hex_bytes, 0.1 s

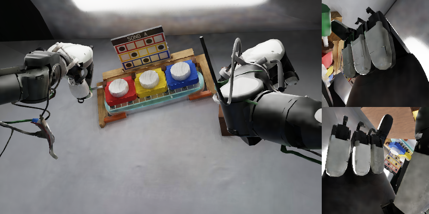R 66 597 434, -26 97 4, -14 0 -99, 39, tips 38 107 70, 42 41 77, 22 76 5, 36 77 -8, 48 76 -26. L -336 672 613, 43 90 1, -5 2 100, 14, tips 37 -87 63, 37 -44 65, 23 -70 6, 37 -68 -8, 51 -65 -21. Camera 719, -18 77 61, 98 22 0

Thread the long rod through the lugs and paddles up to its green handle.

8008008008008008008528008008008008008008008008008008008008008008007BE80A81D800800800ED2800800800800800800800800800800800800800800800
